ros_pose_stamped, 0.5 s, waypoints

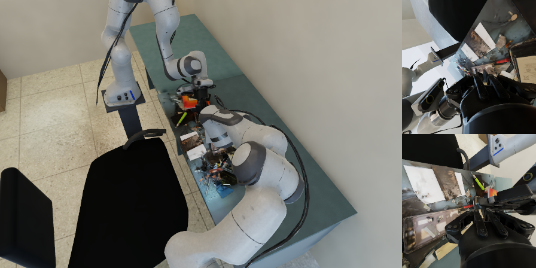R 316 97 106, -18 72 -67, 19 69 70, 14. L 304 116 106, -18 -70 -70, 59 49 -64, 20. Camera -52 -705 1112, 24 58 -78, 92 -38 0
right_pose: {position: {x: 0.3159, y: 0.0967, z: 0.1057}, orientation: {x: -0.051, y: -0.913, z: -0.388, w: 0.120}}
right_gripper: {position: 0.0140}
left_pose: {position: {x: 0.3041, y: 0.1156, z: 0.1060}, orientation: {x: 0.323, y: 0.862, z: -0.388, w: 0.042}}
left_gripper: {position: 0.0199}

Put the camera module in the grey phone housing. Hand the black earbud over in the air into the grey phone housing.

right_pose: {position: {x: 0.3161, y: 0.0981, z: 0.1079}, orientation: {x: -0.051, y: -0.911, z: -0.390, w: 0.122}}
right_gripper: {position: 0.0000}
left_pose: {position: {x: 0.3028, y: 0.1134, z: 0.1071}, orientation: {x: 0.325, y: 0.861, z: -0.388, w: 0.042}}
left_gripper: {position: 0.0377}
